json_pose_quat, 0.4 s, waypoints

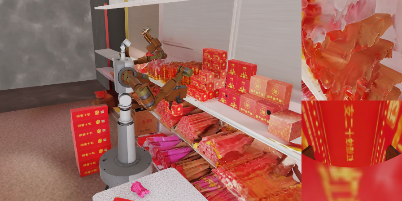R 303 -588 540, -5 16 -99, -94 -35 -1, 56. L 449 426 761, 64 0 -77, 77 -1 64, 84. Base. Camera -161 -2001 1127, 19 92 -34, 98 -21 0
{"right": {"position": [0.303, -0.588, 0.540], "rotation": [0.051, -0.818, 0.569, 0.068], "gripper": 0.056}, "left": {"position": [0.449, 0.426, 0.761], "rotation": [0.239, 0.668, 0.661, 0.243], "gripper": 0.084}, "base": [0.000, 0.000, 0.000]}

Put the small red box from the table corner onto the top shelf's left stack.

{"right": {"rotation": [0.051, -0.818, 0.569, 0.067], "gripper": 0.042}, "left": {"rotation": [0.239, 0.668, 0.661, 0.242]}, "base": [0.000, 0.004, 0.010]}
